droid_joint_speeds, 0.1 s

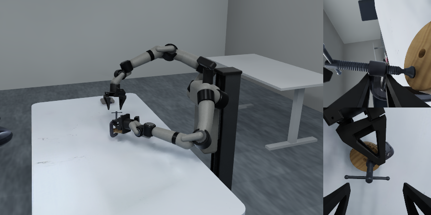R joints -118 23 -113 -63 60 -1 -63, 553 -97 184, 12 26 -96, 97 16 16, 68. L joints -30 38 -43 -115 -51 -6 -11, 563 -65 111, 59 -80 -13, 1 17 -99, 19. Torso joints 527. Base. Camera 849 1642 823, -29 -89 -34, -95 31 0

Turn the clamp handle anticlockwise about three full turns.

[-0.03, -0.35, 0.20, 0.18, 1.19, 2.38, 0.14, 0.17, 0.00, 0.00, -0.01, -0.01, 0.00, 0.01, 0.00, 1.00, 0.000, 0.000, 0.000, 0.00]
